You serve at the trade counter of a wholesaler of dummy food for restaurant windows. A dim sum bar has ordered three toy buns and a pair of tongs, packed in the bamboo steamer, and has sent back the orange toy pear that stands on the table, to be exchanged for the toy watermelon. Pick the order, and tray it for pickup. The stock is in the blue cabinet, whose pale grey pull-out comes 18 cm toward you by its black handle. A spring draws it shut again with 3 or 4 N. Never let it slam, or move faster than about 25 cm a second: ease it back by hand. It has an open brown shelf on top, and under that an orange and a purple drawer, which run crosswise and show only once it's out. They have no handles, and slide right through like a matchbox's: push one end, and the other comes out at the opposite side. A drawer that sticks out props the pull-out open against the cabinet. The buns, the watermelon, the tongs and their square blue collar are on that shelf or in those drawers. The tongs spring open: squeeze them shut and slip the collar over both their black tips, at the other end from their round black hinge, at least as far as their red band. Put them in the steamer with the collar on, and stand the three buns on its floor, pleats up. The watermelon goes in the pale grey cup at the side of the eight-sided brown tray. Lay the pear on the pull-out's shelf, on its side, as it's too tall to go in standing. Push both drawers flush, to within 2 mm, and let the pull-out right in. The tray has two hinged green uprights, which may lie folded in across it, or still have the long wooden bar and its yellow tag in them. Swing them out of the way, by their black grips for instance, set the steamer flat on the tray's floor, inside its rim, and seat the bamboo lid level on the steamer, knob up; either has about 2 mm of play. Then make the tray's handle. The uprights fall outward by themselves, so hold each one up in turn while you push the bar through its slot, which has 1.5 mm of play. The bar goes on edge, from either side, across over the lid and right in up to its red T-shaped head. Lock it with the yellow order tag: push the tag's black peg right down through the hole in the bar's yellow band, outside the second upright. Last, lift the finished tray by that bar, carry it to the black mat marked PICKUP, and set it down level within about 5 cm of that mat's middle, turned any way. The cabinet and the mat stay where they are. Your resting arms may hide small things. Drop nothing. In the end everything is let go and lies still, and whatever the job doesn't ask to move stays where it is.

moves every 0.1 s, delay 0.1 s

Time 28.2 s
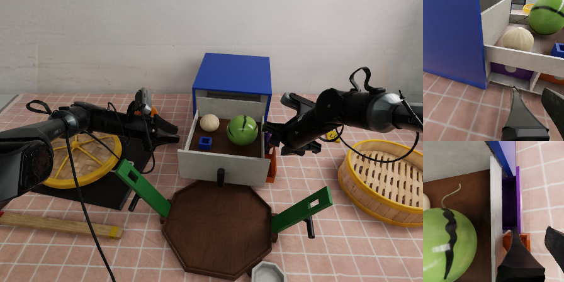C542 R545613370475586544593535485036 L481610382590539519519502402033

R515503498 L501499498
R528501495500499500494 L500499498
R541502492499500500494 L500499498
R539502492 L501499498
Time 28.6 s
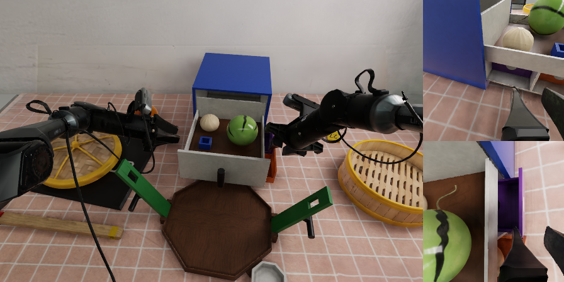C542 R548613370473585544592536487033 L481610382590539519519502402033

R542502491499501499492 L501499497
R544502490499500498492 L501500498
R543502490 L501499498
R545503489498500498494 L501499498
